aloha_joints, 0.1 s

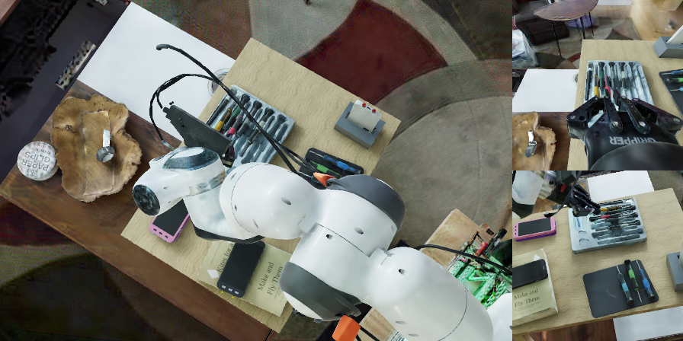R joints 7 53 0 -92 -63 127 -45, 666 -62 286, 11 -70 -70, -99 -16 0, 16. Camera 331 192 1643, 16 -17 -97, -74 -68 0
[0.124, 0.933, 0.001, -1.602, -1.092, 2.214, -0.793, 0.19]

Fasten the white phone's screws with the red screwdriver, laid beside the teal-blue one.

[0.125, 0.950, 0.005, -1.594, -1.092, 2.235, -0.787, 0.18]
